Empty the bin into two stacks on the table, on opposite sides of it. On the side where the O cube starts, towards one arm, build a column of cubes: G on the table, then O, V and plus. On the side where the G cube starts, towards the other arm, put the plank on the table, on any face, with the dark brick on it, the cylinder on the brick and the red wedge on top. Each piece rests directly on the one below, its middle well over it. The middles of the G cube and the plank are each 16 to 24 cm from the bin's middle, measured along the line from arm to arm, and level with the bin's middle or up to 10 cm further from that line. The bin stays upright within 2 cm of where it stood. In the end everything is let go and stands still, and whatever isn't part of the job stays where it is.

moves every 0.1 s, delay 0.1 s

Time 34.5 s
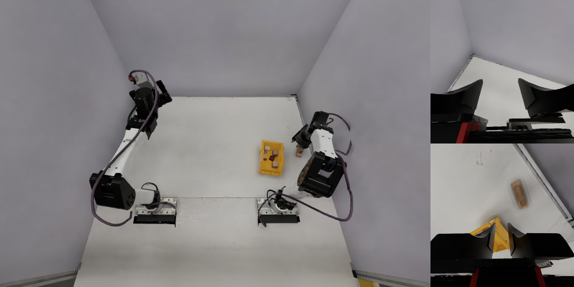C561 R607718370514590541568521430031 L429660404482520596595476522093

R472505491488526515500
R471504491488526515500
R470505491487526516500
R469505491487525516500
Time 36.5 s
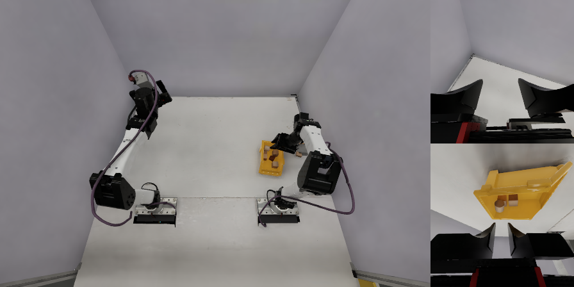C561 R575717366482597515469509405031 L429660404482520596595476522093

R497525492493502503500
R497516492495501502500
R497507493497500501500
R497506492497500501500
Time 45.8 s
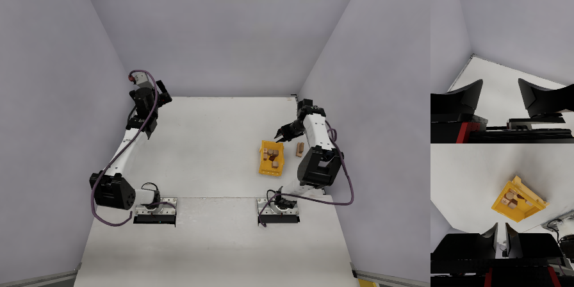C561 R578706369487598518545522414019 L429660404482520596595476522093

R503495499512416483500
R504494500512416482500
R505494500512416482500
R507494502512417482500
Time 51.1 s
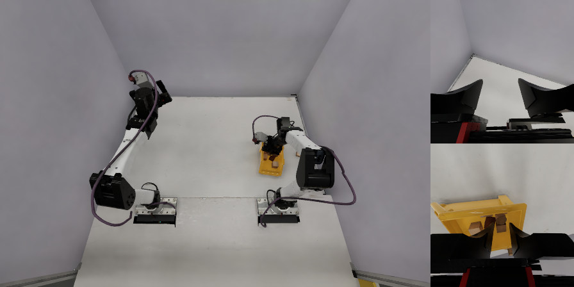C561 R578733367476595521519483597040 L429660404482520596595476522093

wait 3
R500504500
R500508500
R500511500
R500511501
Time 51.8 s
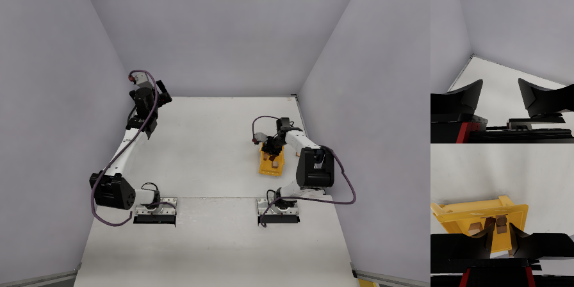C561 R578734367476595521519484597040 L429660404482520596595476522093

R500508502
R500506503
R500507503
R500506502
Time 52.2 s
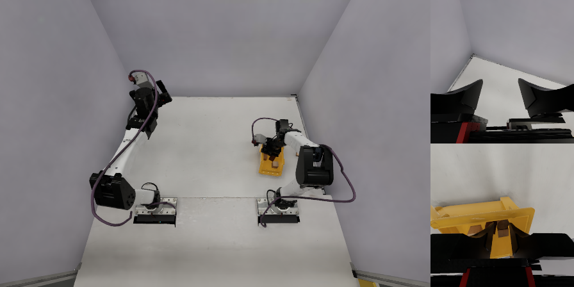C561 R578737367476595520519484597040 L429660404482520596595476522093

R500506502
R500504502
R500502502
hold
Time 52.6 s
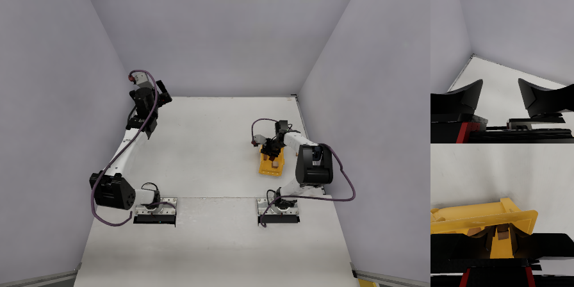C561 R578739367476595520519484597040 L429660404482520596595476522093

hold
hold
hold
hold
R500500500500499500479
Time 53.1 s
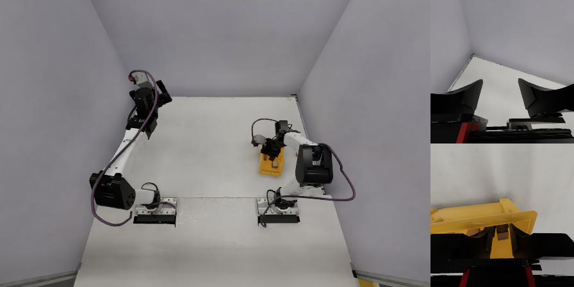C561 R578739367476595521519483597040 L429660404482520596595476522093

R500500500500499500479
R500500500500499500485
R500500500500500500488
R500500500500500500488
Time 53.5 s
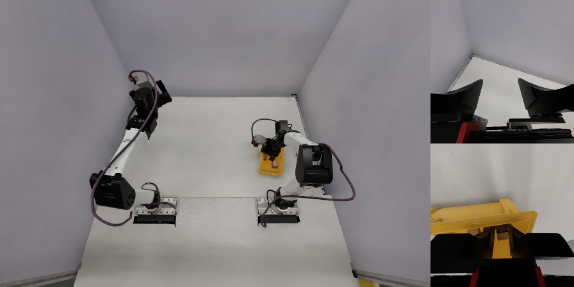C561 R578739367476595521518483597031 L429660404482520596595476522093

R500500499500500500488
R500482503502500500490
R500463506505500500490
R500446504504500500490
R500430505506500500490
R500421503505500500490
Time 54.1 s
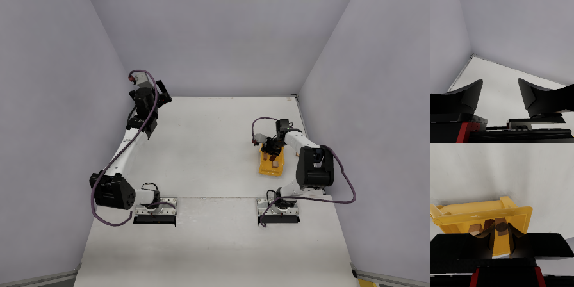C561 R578733368476594522518482597031 L429660404482520596595476522093

R500422495
R504425488498503500490
R508427485497505500490
R521453489496511500490
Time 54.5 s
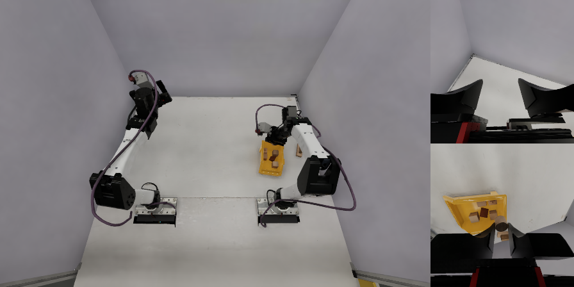C561 R578711371476593527518477596031 L429660404482520596595476522093

R531479494495517500490
R531499496495517500490
R534509498495520500490
R537511501497522500490
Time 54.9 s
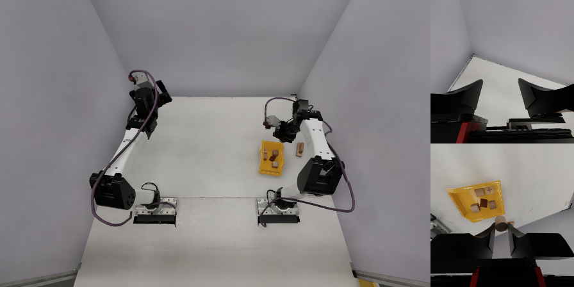C561 R587705370478594526531481593031 L429660404482520596595476522093

R530506502499519499490
R534504507501521498490
R537504511502522498490
R532502509502519498490
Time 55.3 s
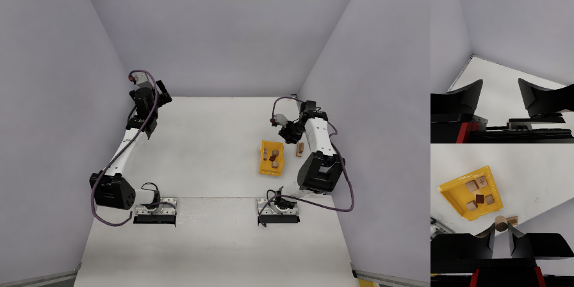C561 R595708370481594528546484587031 L429660404482520596595476522093

R538503510502521497490
R540502512502522497490
R547503513502526497490
R553504514502529496490
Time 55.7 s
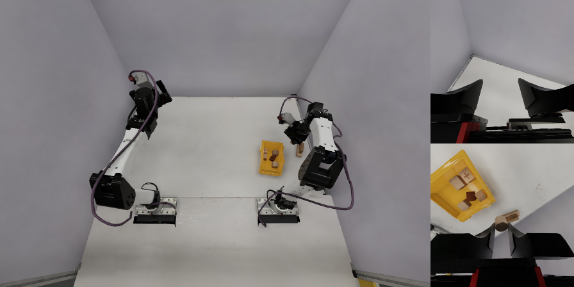C561 R605712371486595529562486577031 L429660404482520596595476522093

R540497514504522496490
R538496514504521495490
R536495514505520495490
R535496514504519496490
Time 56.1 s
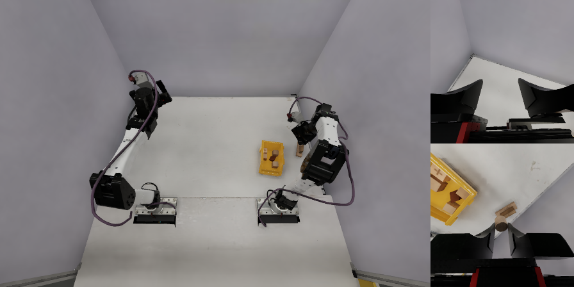C561 R616716372492595530576487563031 L429660404482520596595476522093

R529502510503518496490
R520504507502515496490
R513505506502513496490
R511507503501512497490
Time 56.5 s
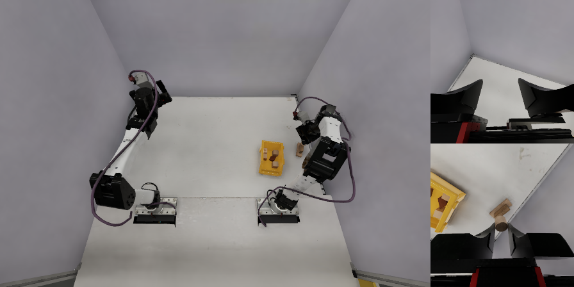C561 R622718374496595532584486552031 L429660404482520596595476522093

R509510500499511498490
R508508499499509498490
R508506500500507497490
R507505500500505497490
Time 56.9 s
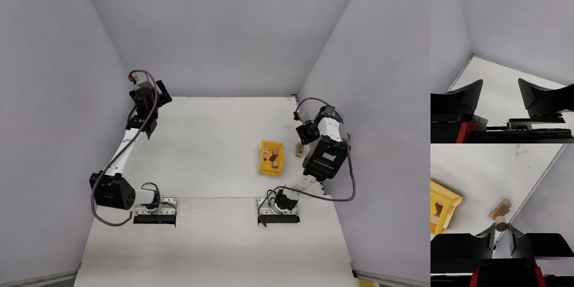C561 R623721374498595532587486547031 L429660404482520596595476522093

R507505501500505497490
R506505502501504497490
R505506502501503498490
R505504501501503498490
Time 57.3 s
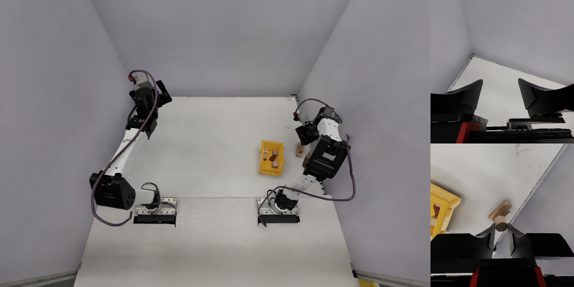C561 R623723374498595532587486547031 L429660404482520596595476522093

R505501502501503498490
R505499502501503498490
R505499502500503498490
R505499501500503498490
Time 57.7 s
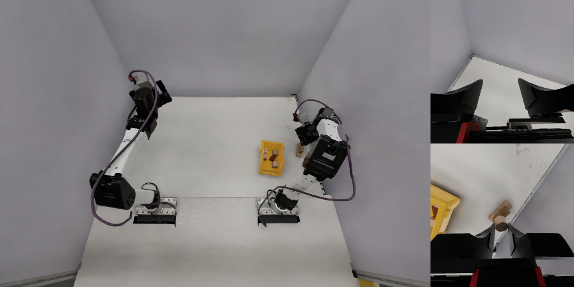C561 R623724374498595532587486546031 L429660404482520596595476522093

R504499501500503498490
R504498501500502498490
R503498501
R502498500
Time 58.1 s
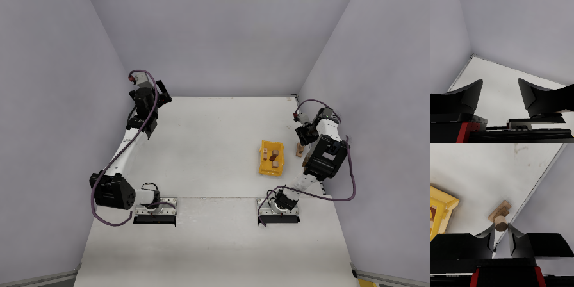C561 R624725374500595532588485545031 L429660404482520596595476522093

R502498501
R501498501
R501498501
R500498501
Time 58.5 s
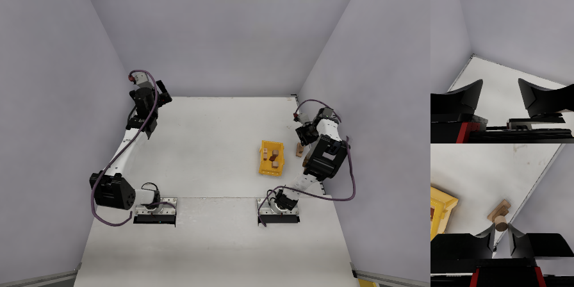C561 R624724374501595532588485544031 L429660404482520596595476522093

R500499501
R500499501
R500498501
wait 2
R501502501
R502506501502500500490
R503510500
R503513499
R500514497
R497512496
